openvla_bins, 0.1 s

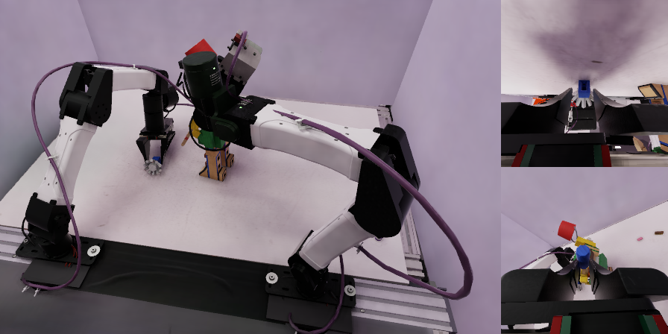R -69 -188 730, 11 -64 76, 86 45 26, 22. L -298 -24 1012, -2 92 40, 100 2 -1, 44. Camera 727, 0 -70 -71

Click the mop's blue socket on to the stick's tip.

127 128 128 128 128 128 31 128 129 128 128 129 129 99
